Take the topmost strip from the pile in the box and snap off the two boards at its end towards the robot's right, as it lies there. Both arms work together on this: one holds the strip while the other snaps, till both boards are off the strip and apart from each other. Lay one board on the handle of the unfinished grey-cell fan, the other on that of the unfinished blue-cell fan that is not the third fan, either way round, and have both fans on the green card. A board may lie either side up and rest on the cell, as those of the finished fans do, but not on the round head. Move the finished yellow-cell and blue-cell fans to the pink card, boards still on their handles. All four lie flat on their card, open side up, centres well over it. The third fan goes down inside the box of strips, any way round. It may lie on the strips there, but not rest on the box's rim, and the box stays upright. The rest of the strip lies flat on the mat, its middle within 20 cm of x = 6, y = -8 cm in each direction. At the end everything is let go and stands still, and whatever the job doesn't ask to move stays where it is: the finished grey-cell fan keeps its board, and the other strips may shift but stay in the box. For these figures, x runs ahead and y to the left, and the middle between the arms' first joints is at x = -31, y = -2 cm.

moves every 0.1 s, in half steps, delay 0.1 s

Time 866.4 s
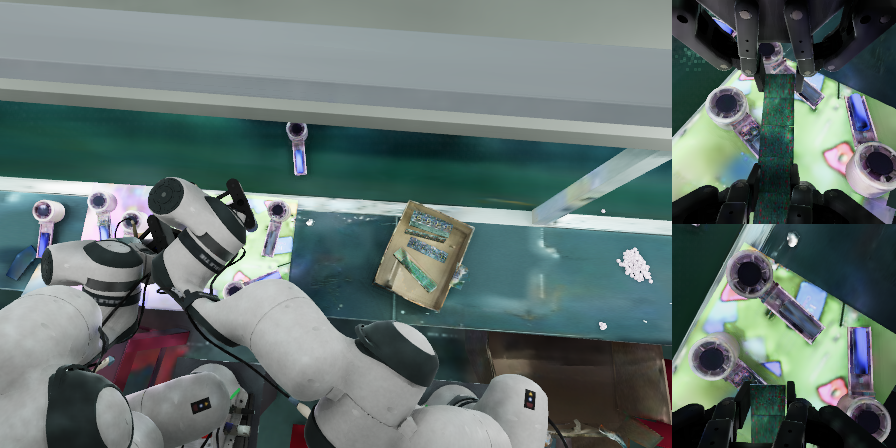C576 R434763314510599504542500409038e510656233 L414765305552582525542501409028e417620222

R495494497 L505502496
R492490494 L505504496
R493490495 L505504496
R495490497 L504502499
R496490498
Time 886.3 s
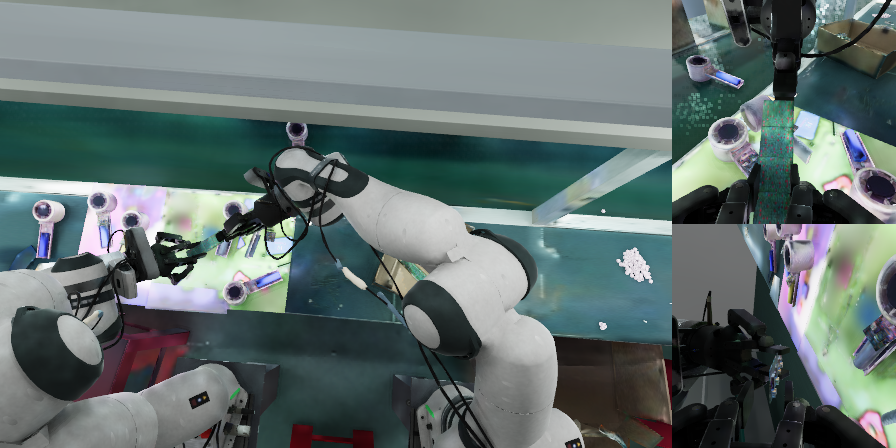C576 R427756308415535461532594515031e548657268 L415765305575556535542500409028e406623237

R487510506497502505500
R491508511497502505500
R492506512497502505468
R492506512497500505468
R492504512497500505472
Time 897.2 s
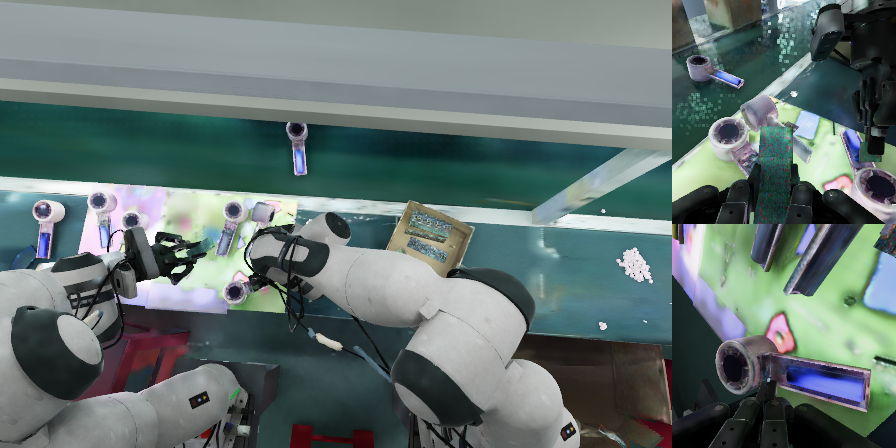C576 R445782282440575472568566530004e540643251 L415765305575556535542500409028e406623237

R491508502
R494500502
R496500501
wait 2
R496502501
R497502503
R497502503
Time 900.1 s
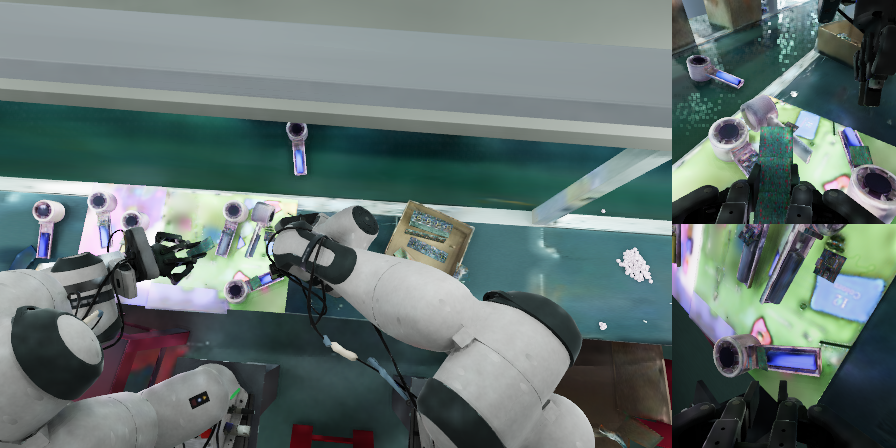C576 R463771289442579481574561527022e548632240 L415765305575556535542500409028e406623237

R705440452500522473505
R702444455502522475500
R697444456502522475506
R695446456502524475500
R692448455500524476505
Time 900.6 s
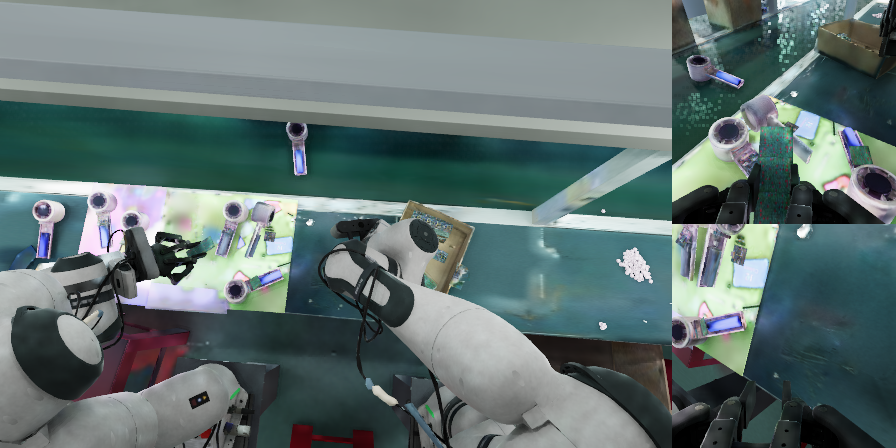C576 R499765287454588491586547518029e561622219 L415765305575556535542500409028e406623237

R690448454500524476500
R688450454499524477505e535504324
R688452454497526476500e517514327
R687456457499526474505
R689460458498526473500
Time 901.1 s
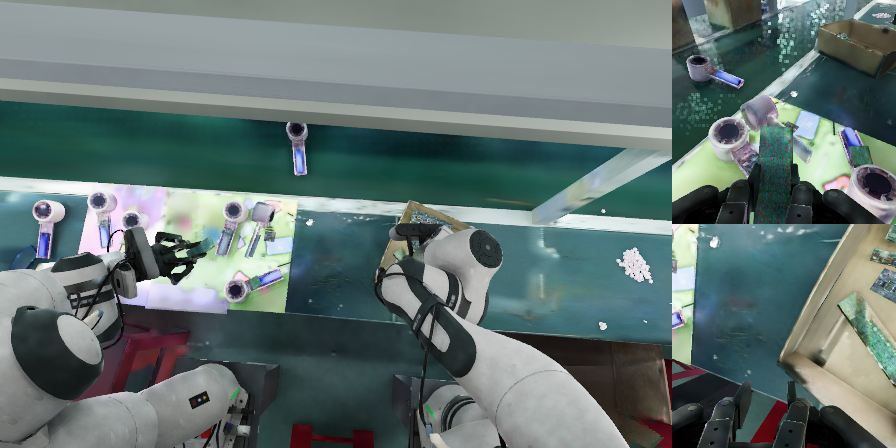C576 R533758285466594498594534506036e569620197 L415765305575556535542500409028e406623237

R686462458498526473505
R686464458496526471500
R687464459495526473505
R686466461494528471500
R684466462492528472505
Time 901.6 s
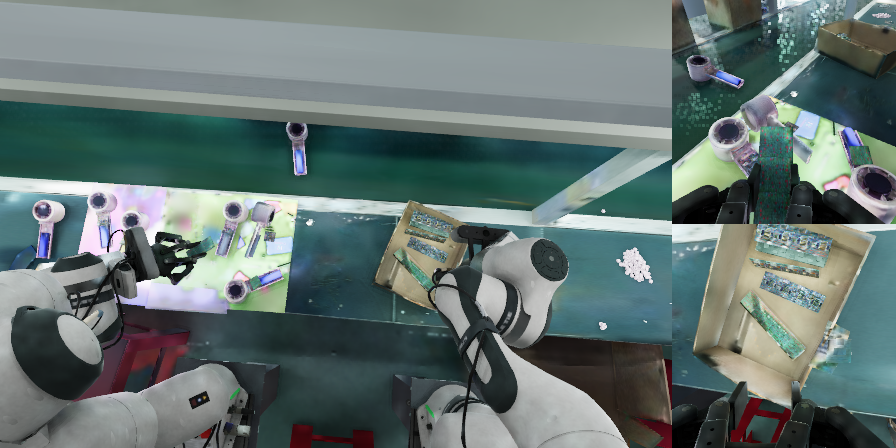C576 R567752283481598503598519493044e565623181 L415765305575556535542500409028e406623237

R681468462491528474500
R671468465489526475500
R662468470489524478500
R611476475488518484500
R561484479489512491500
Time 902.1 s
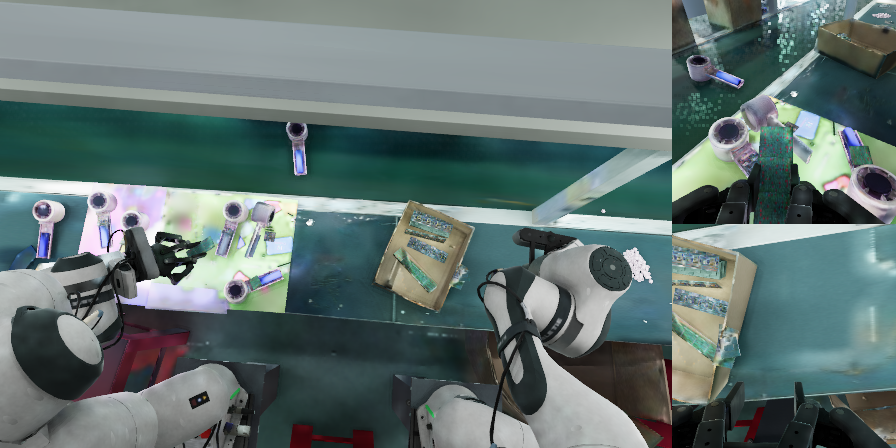C576 R599747280497600504598504479048e559624180 L415765305575556535542500409028e406623237

R524494482490508495500
R508496485490506498500
R507496483490504498500
R507496483490504498500
R507496486493504498500
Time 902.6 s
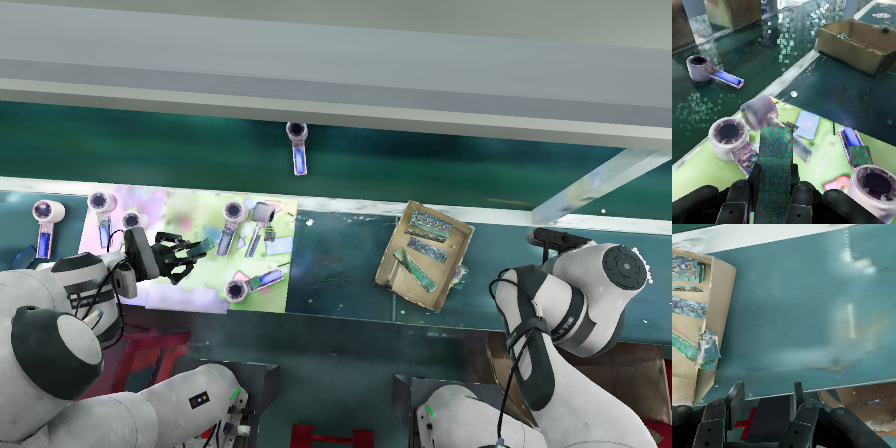C576 R604746279499600502597502476048e558624182 L415765305575556535542500409028e406623237

R505498490496504498500
R503500495
hold
hold
hold
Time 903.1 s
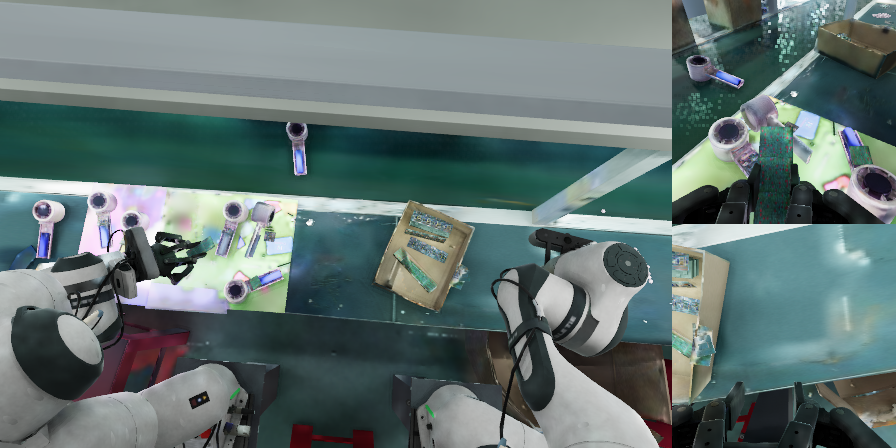C576 R605746277500600500597500474048e558624182 L415765305575556535542500409028e406623237

hold
hold
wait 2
L538506501498512504490
L575514504497522508490
L623522507495538512490
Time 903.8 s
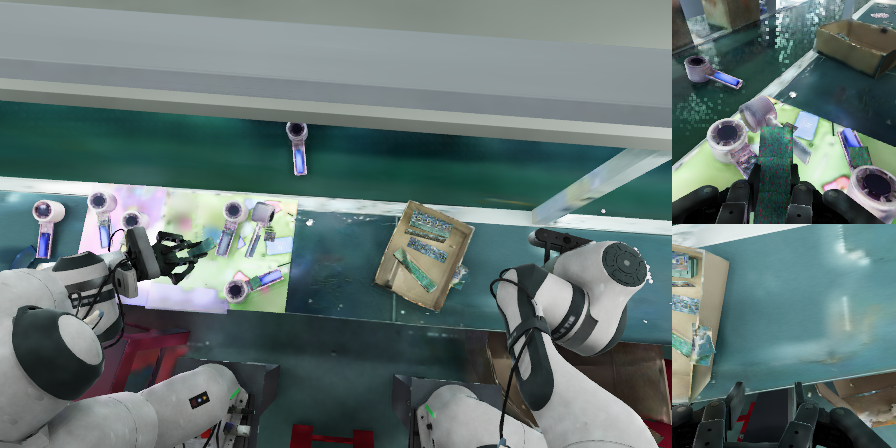C576 R605746277500600500597500474048e558624182 L417765305576556533540500408028e407623237

L651532509493546519490
L667536509493550522490
L668538510493550525490
L666538515495550525490
L663540517495550525490
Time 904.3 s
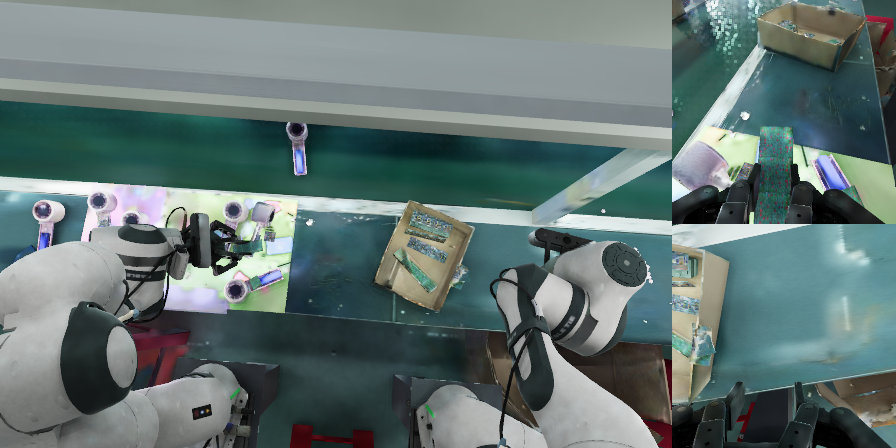C576 R605746277500600500597500474048e558624182 L447769306576564508509502400028e415624242

L662542519497548524490
L660544520500548524490
L646558519500546524490
L630572519501544523490
L581592520499528517490
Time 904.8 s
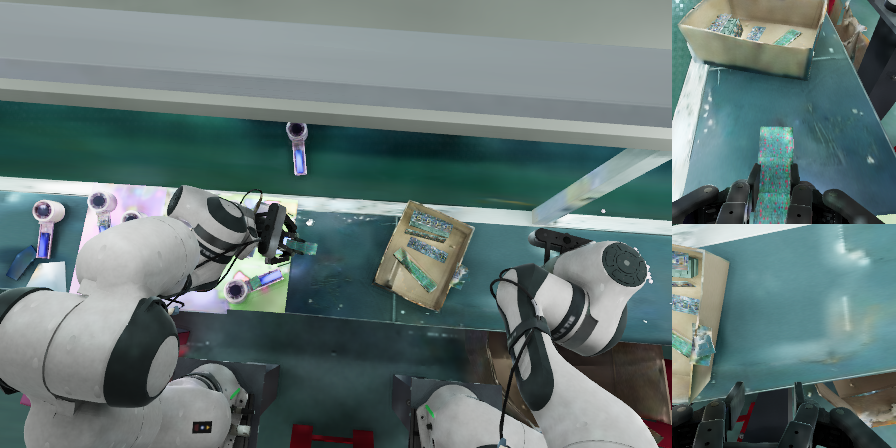C576 R605746277500600500597500474048e558624182 L479775307566574485475502403028e425628251

L537608518499516511490
L502596514497506508490
L485576513498502504490
L485544513
L486522515
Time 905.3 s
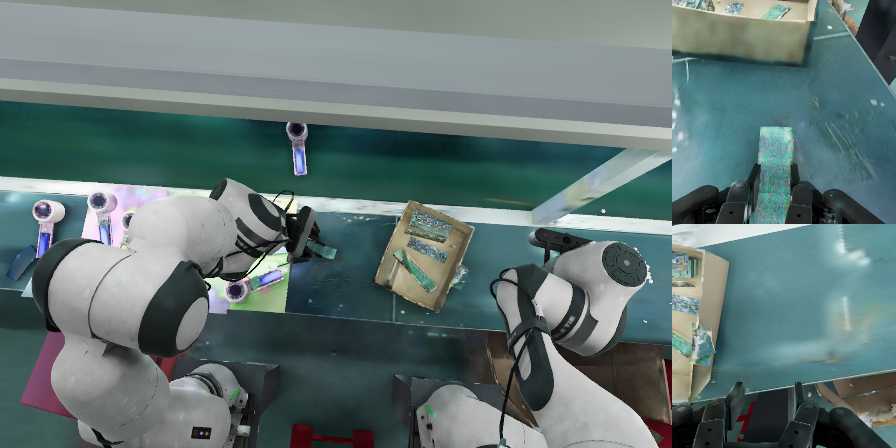C576 R605746277500600500597500474048e558624182 L489789308560576478466499406028e431636265

L486508515
L485502513
L485502510
L484504509
L487502506
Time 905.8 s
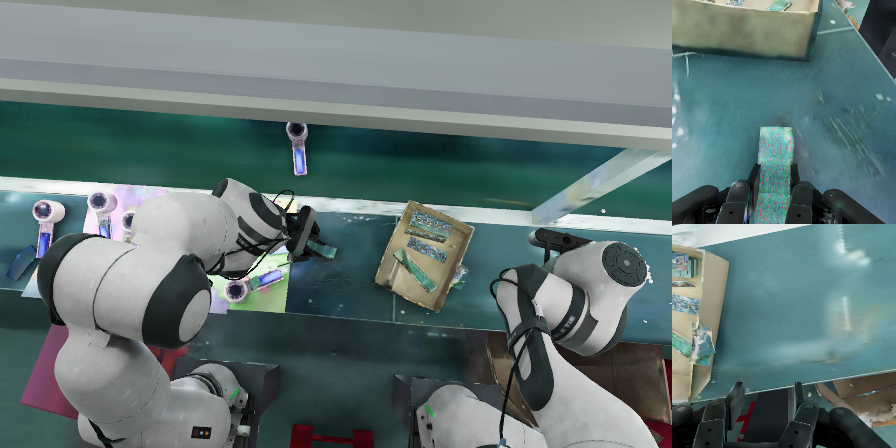C576 R605746277500600500597500474048e558624182 L488791309561577478466500406028e431638267

L490502504
L494502500
L497502497
L499502496
L500502494
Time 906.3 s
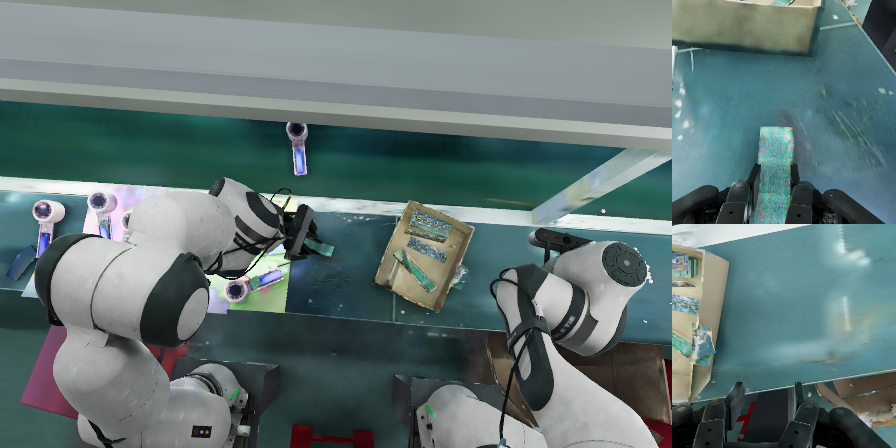C576 R605746277500600500597500474048e558624182 L487791310560577479467500406028e430638267

L500502494
L502500496
hold
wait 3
L499500498498500501524
L499498498498500501524
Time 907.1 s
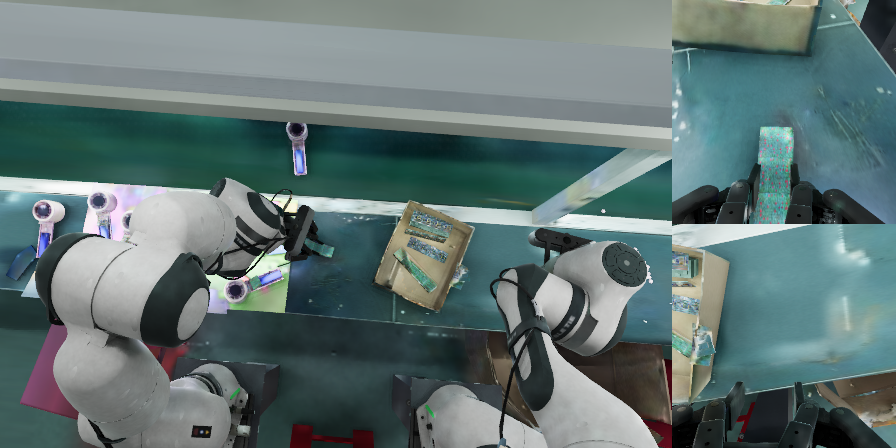C576 R605746277500600500597500474048e558624182 L487791310560577478466500406028e430638267

L500498500498500501524
L500498500498498501516
L500498500498498501507
hold
hold
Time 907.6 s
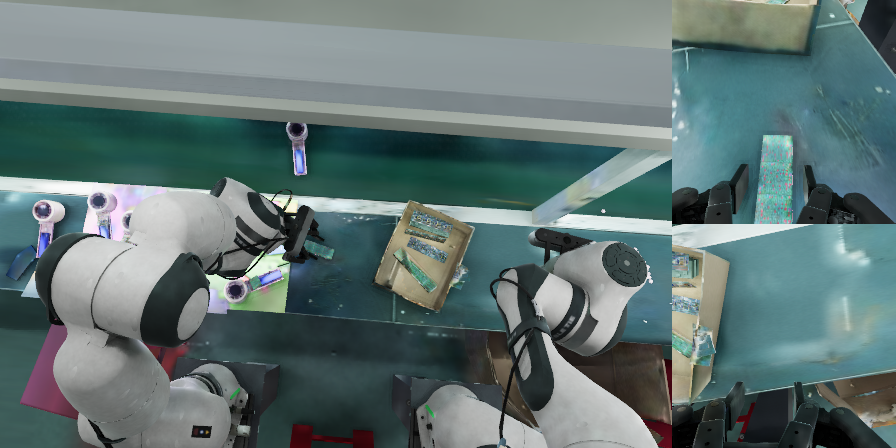C576 R605746277500600500597500474048e558624182 L487791309560577478466500406052e430638267

hold
hold
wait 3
L501472502
L501444502
L492414507506498513500
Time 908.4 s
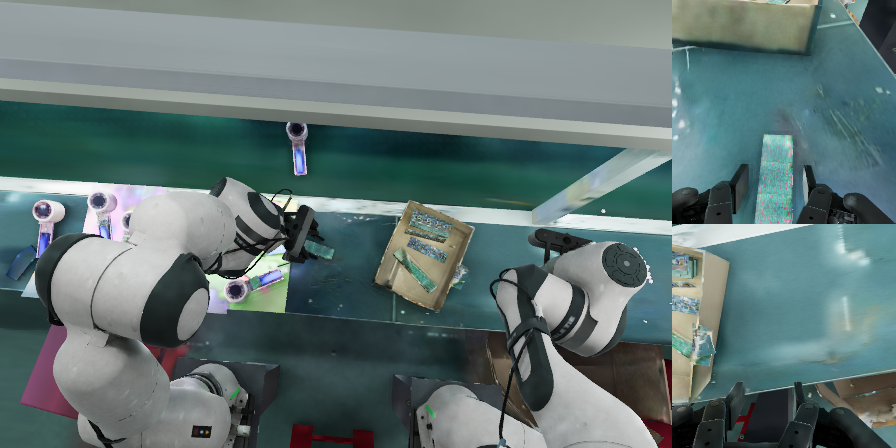C576 R605746277500600500597500474048e558624182 L487791310559578478466499406052e430637266

L485394507511496525500
L475402511518494542509
L469420513524492556509
L464444513527490561511
L462464514527490561500
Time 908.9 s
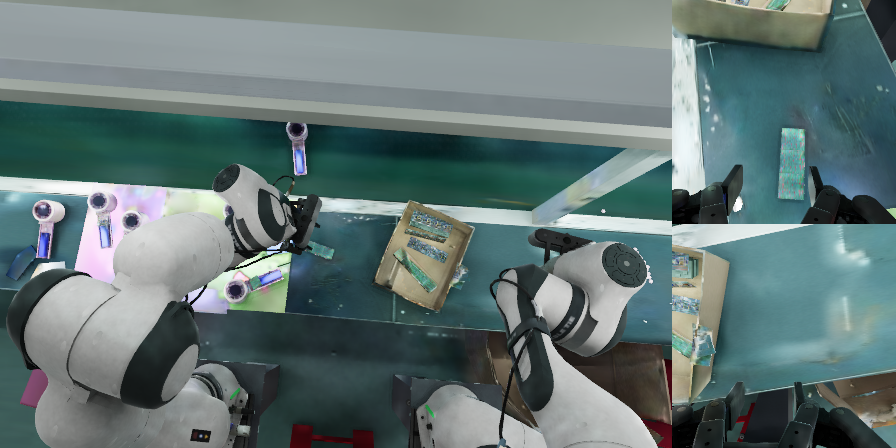C576 R605746277500600500597500474048e558624182 L484776315540591487468501405061e431629252

L458480515526490560507
L453488519524490558500
L453496519522490555508
L461498516517492541500
L462500517517492544500
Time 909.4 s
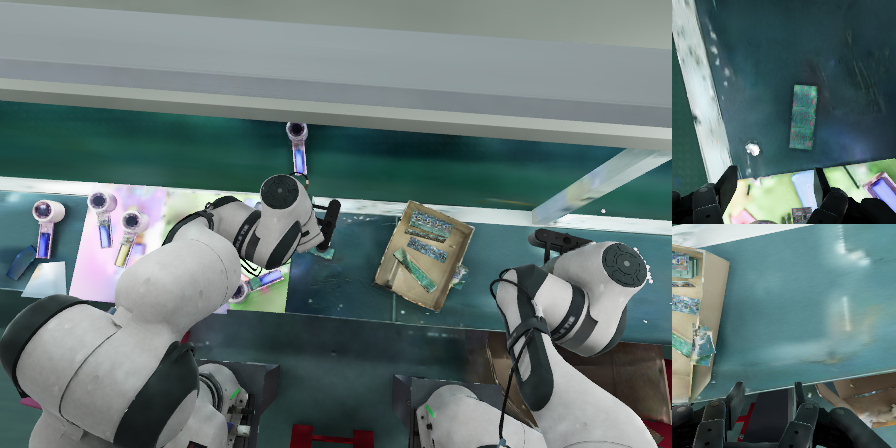C576 R605746277500600500597500474048e558624182 L478772319503600506471506404071e433625243

L456504522516492549500
L447506527517490559500
L446512536518490566500
L446522539518492569500
L445532543519492571505
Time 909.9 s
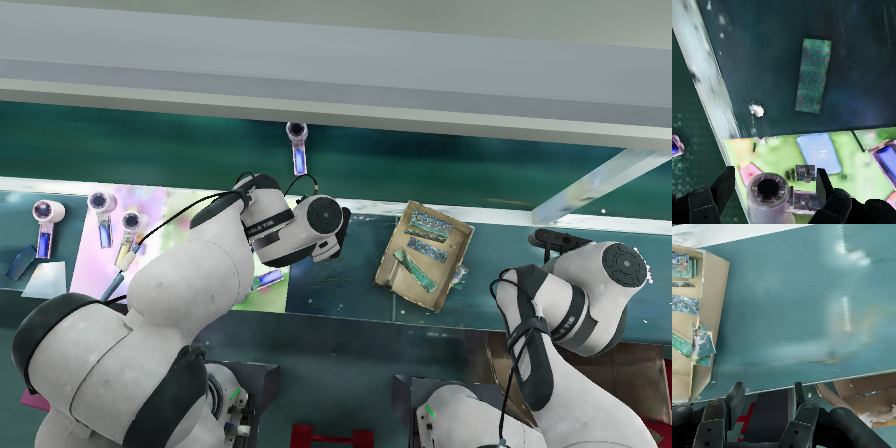C576 R604746277500600500597500474048e558624182 L471771321472594519473511404073e437626244

L446540544518494572505
L446542544515494569505
L449542545514494568500
L461532537509496550500
L472522529505498533500
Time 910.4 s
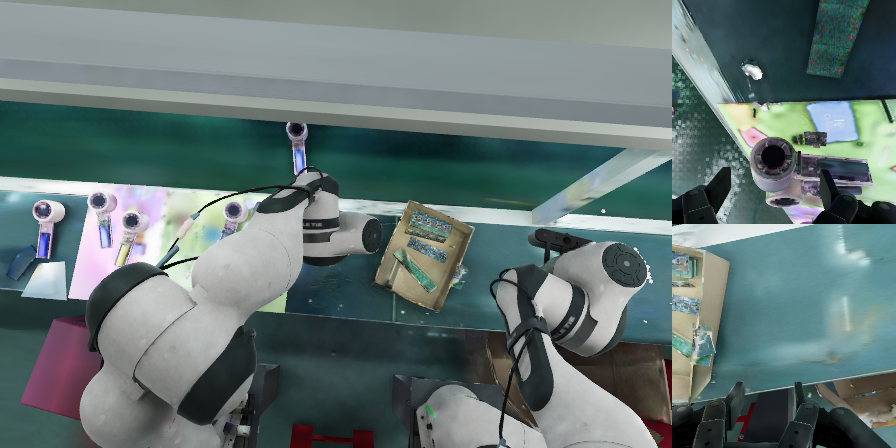C576 R604746277500600500597500474048e558624182 L463776326439574528471513405079e449634252

L477512522499498520500
L478500517499498514500
L478494514498498513500
L479496510496498511500
L484500506495500510500
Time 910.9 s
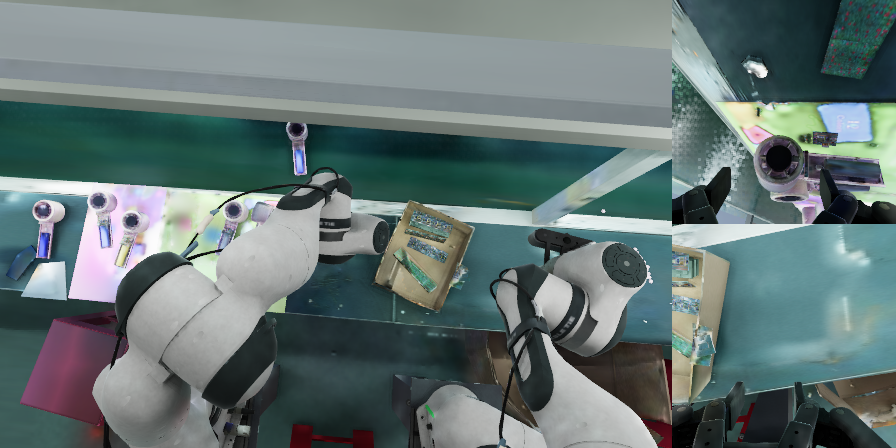C576 R604746277500600500597500474048e558624182 L462778328433569529472513405079e455638255

L491504502495502507500
L497506500494502505500
L500504497
hold
hold
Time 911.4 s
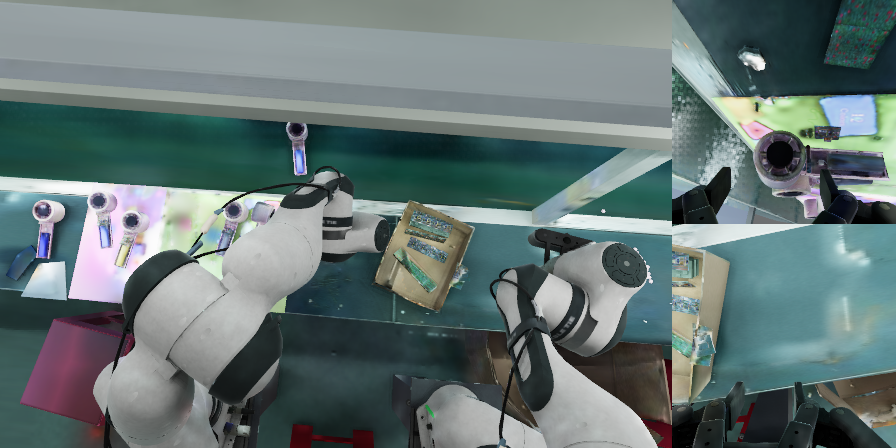C576 R604746277500600500597500474048e558624182 L460778329431566529471511405079e456640256

hold
L499498496
L499498496
L499498496
L500498497
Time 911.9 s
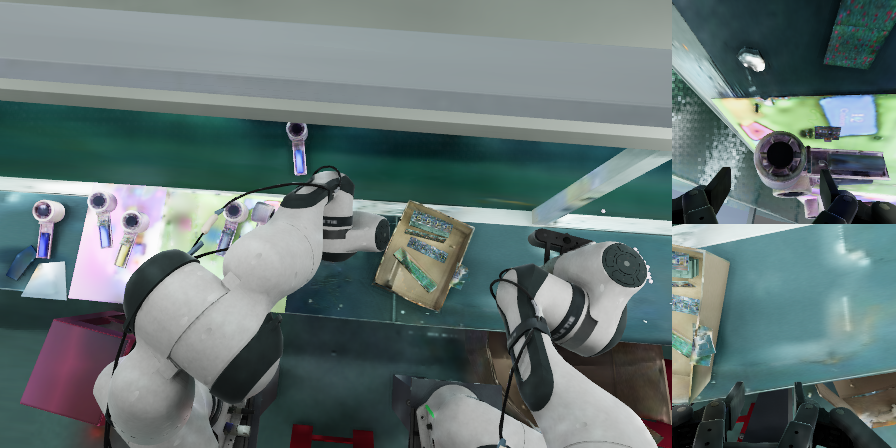C576 R604746277500600500597500474048e558624182 L460778329431566528471510405079e456640256

hold
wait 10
L497502497
L483512502500500503500
L470524508501500507500
L458534513502500509500
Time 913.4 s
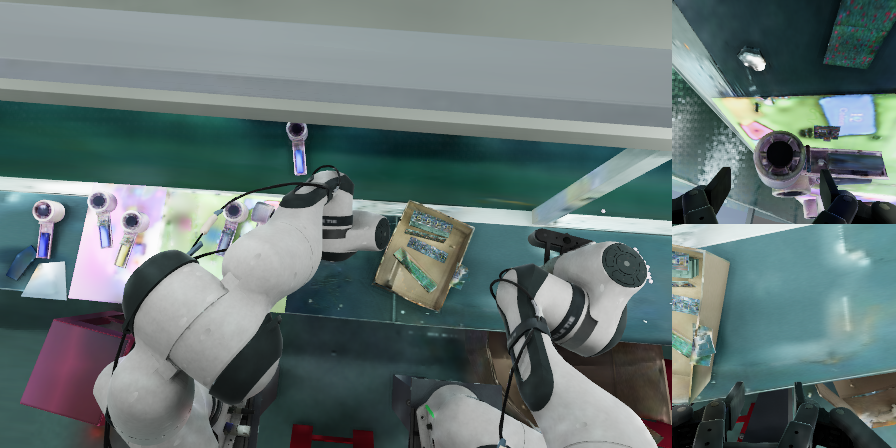C576 R604746277500600500597500474048e558624182 L460778329430566528471510405079e456640256

L452544521502502511500
L459544523502502509500
L468542525504504505500
L477538525504504502500
L485536529507504499500
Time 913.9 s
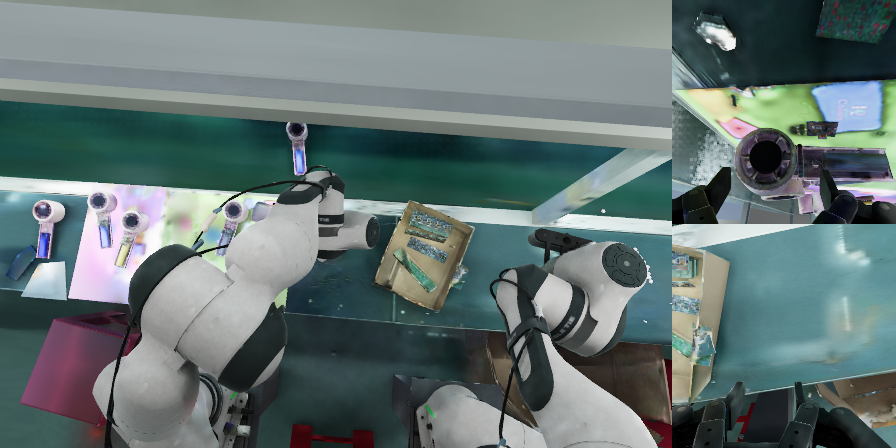C576 R604746277500600500597500474048e558624182 L451782330426563525472506404079e457642259

L494532527506504498500
L501528523507504496500
L506526522507504496500
L508524522507504496500
L508524522507504496460
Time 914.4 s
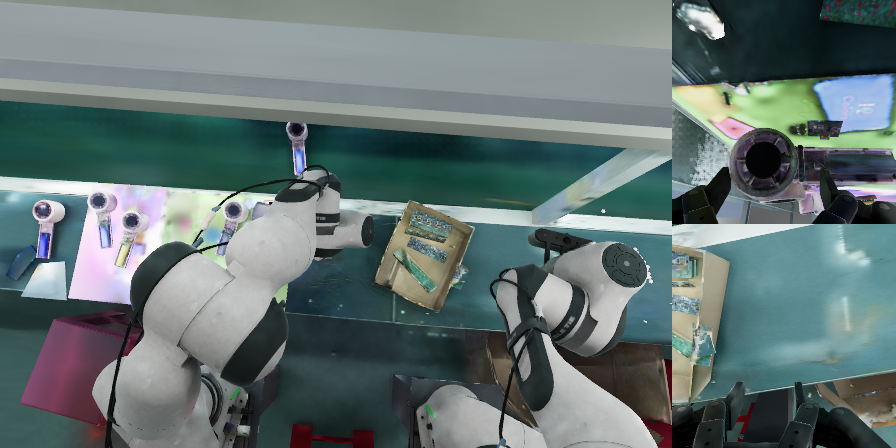C576 R604746277500600500597500474048e558624182 L449784330426562525472505404079e457643260

L510524521507504496460
L506522516506504498460
L504516510503502497460
L504516510503502497460
L504516510503502497460
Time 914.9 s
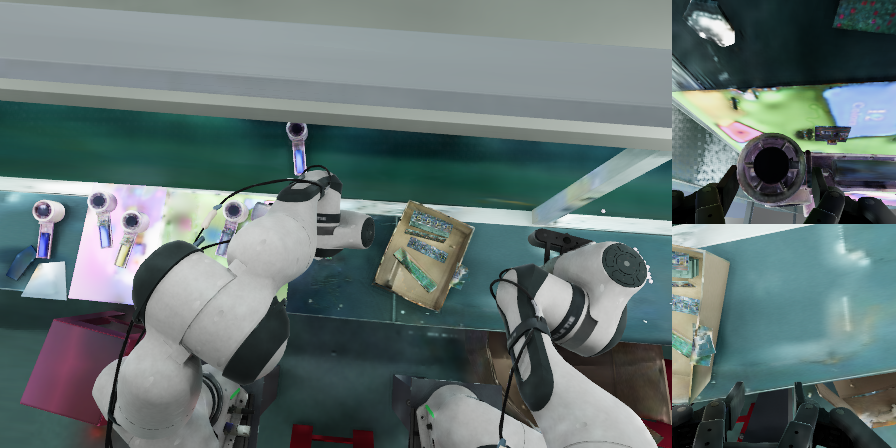C576 R604746277500600500597500474048e558624182 L450784332427562527471507405066e457643260

L504516510
L504516507
L504516507
L504516507
L504516507
L504516507
L504516507
L504516507
L504516507
L504516507
L505498506
L508482506
L508456506
L508432506
L505402503
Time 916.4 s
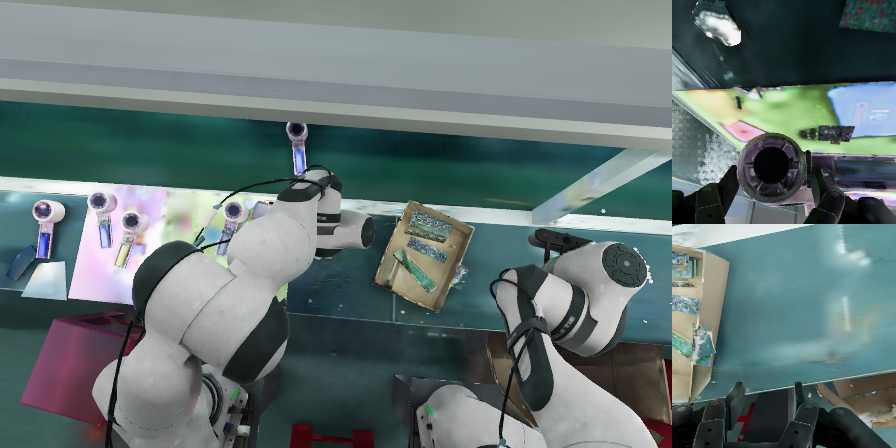C576 R604746277500600500597500474048e558624182 L451784333427562528470508405066e457643260

L497380497
L490372488
L484374479
L484406472494498502490
L484438466491498502490
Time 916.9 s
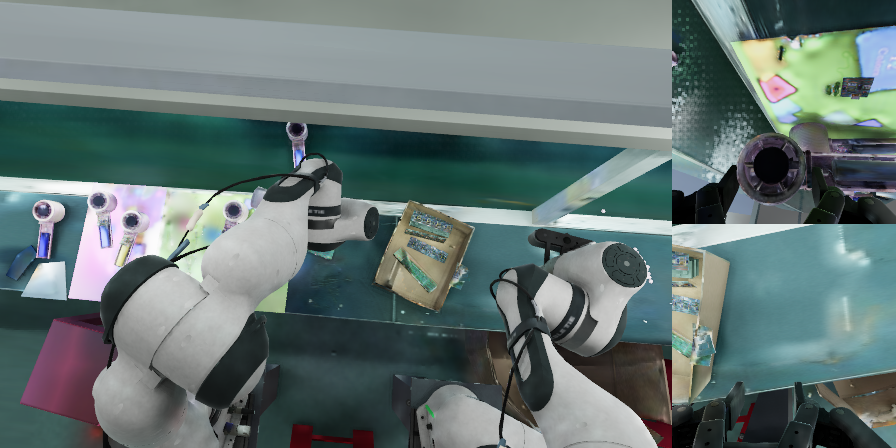C576 R604746277500600500597500474048e558624182 L452768337429563532469513406066e451636254

L485464465491496502490
L487480466491496505490
L488484468491496505490
L489482472493498504490
L494482478494498502490
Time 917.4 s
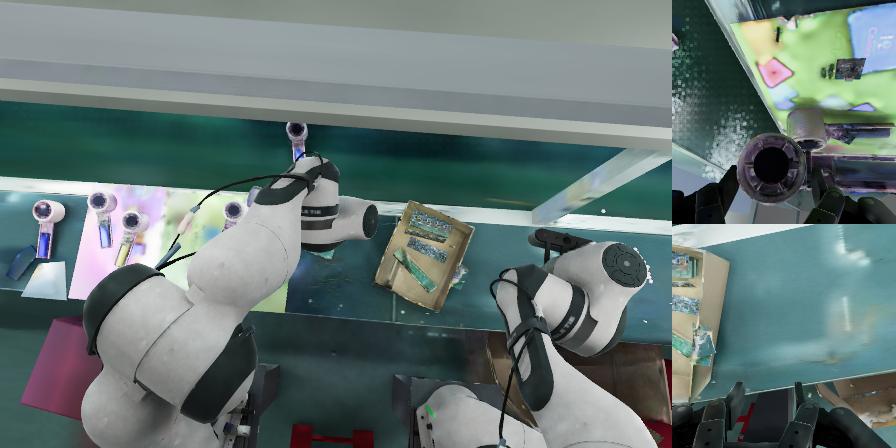C576 R604746277500600500597500474048e558624182 L451764335428563530470511405066e449633251

L495484485
L498488491
L497494497
hold
hold
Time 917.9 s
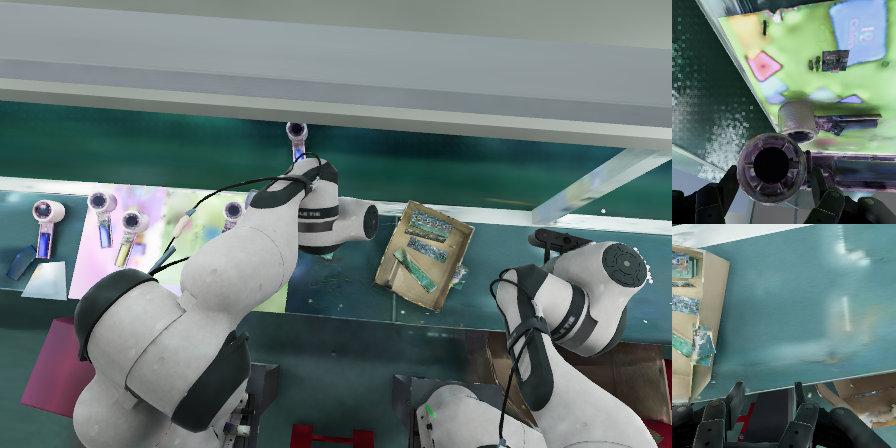C576 R604746277500600500597500474048e558624182 L450761333427563528471509405066e447632249

L501504502
L503504503
L503504503
L503504503
L503504503
L503504503
L503504503
L503504503
L503504503
L503504503
L503504503
L503502503
L504502505
L504500505
L504500505
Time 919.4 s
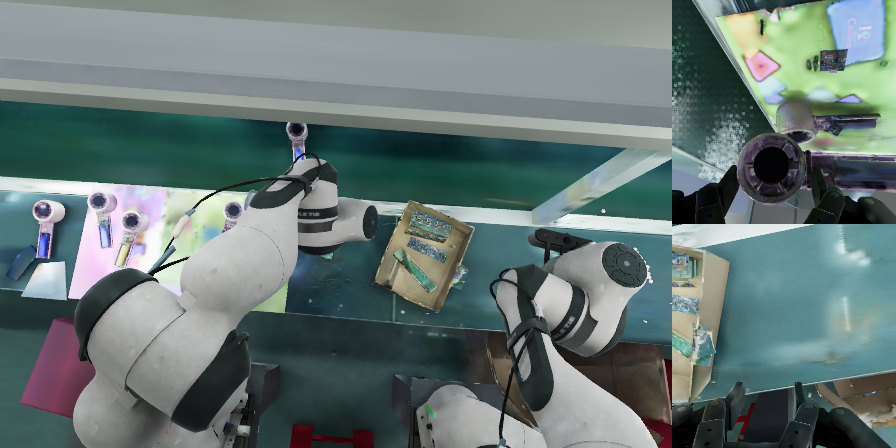C576 R604746277500600500597500474048e558624182 L450761332427563528471509405066e447632249

hold
hold
hold
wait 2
L489498499498498486490
L476496500494496471490
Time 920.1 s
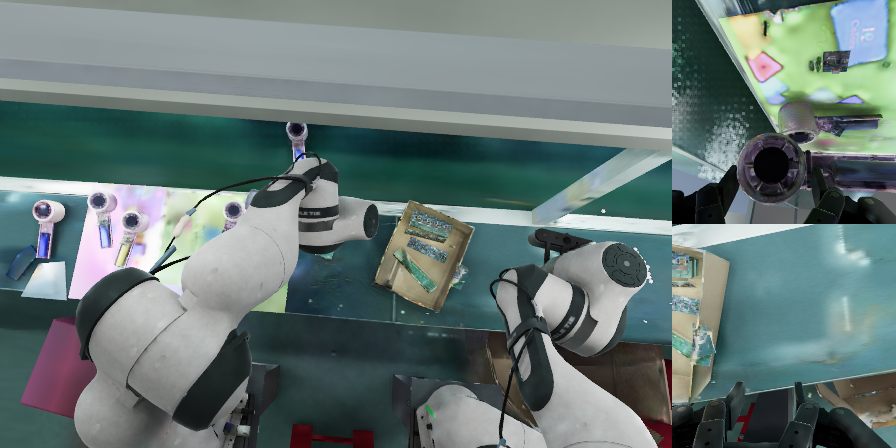C576 R604746277500600500597500474048e558624182 L451761333428563528471509405066e446631249

L461492497490494455490
L444482493487492445490
L434474488487494440490
L435470483489494438490
L438472477489496438490
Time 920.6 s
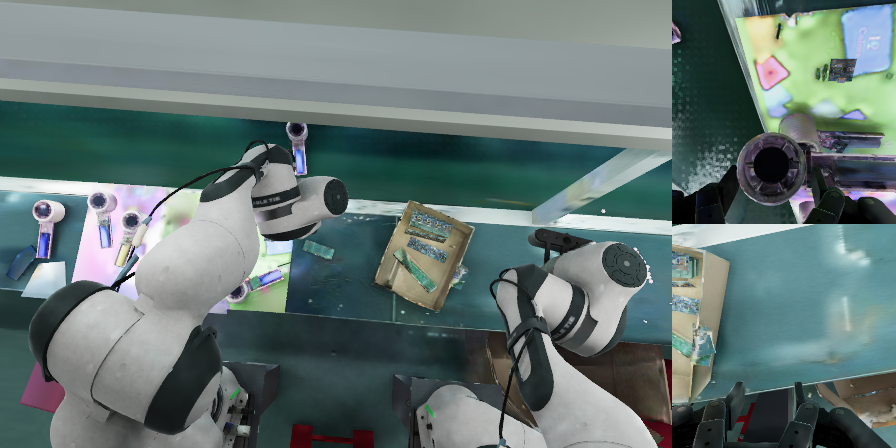C576 R604746277500600500597500474048e558624182 L445762336445581521479511403066e437628246

L442474473489498438490
L445478473492498438490
L443480478494498439490
L439484479494498439490
L436484481496498440490
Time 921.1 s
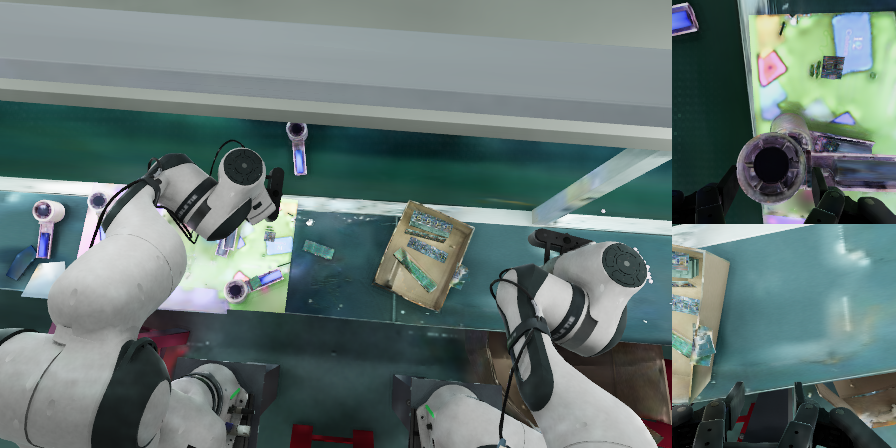C576 R604746277500600500597500474048e558624182 L434760335478597512489510401066e424623238

L432486485499498440490
L429488488500498442490
L420492490501498443490
L414496492500498445490
L408500492498498446490
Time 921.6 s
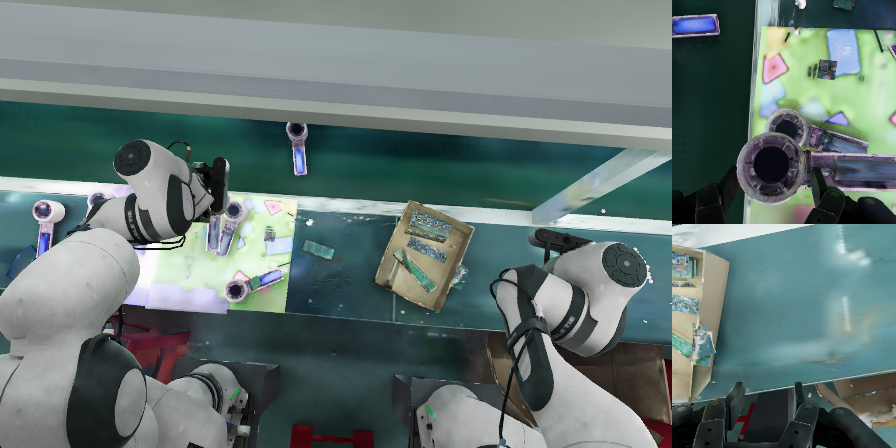C576 R604746277500600500597500474048e558624182 L420759334515598509497509400066e418622236

L406502502498498446490
L406510510499498450490
L405518513498498454490
L415536515497500463490
L424550516497500469490
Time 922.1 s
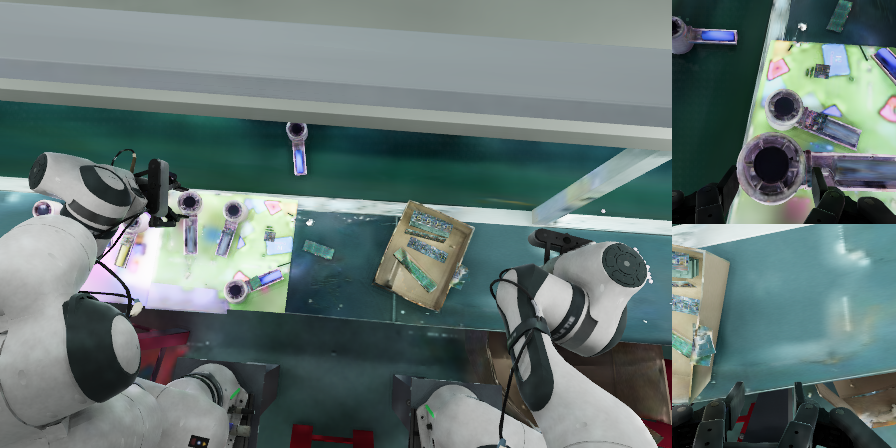C576 R605746277500600500597500474048e558624182 L403760333546588510504509400066e415625244

L444566514497502479490
L458576513498502489490
L472578511498502494490
L482574510
L490548506
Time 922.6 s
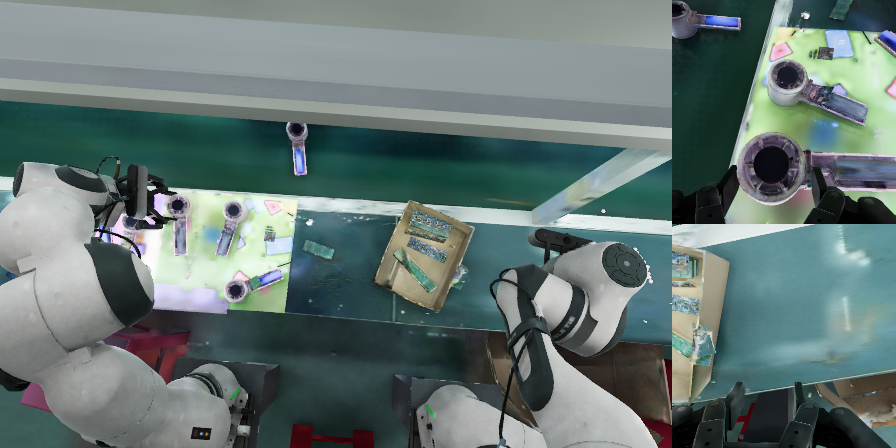C576 R605746277500600500597500474048e558624182 L394772334555583509505507400066e413633261

L491526505e483518523
L493506504e484506506
L494494505
L493492501
L494492500
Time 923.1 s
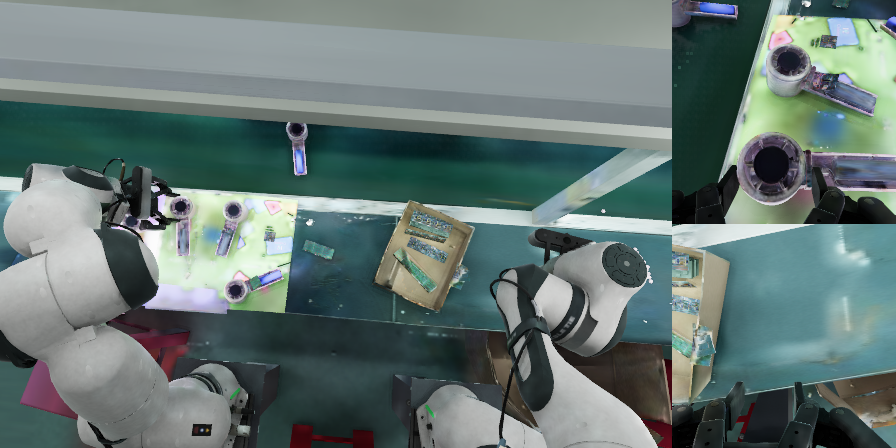C576 R605746277500600500597500474048e558624182 L393777335556583508505506400066e412637266

L497494497
L500494497
L502494496
L503494497
L503494497
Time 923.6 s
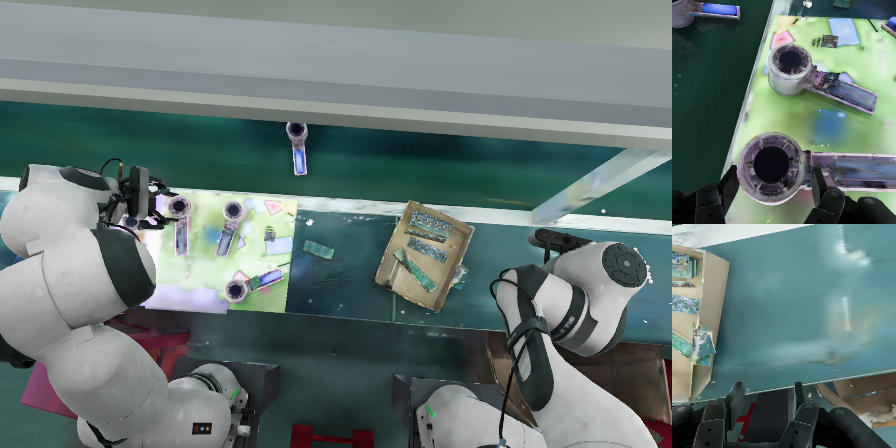C576 R605746277500600500597500474048e558624182 L392777335556582508505507400066e412637266

L503496497
L500496497
L500498497
L499498496
L500500494
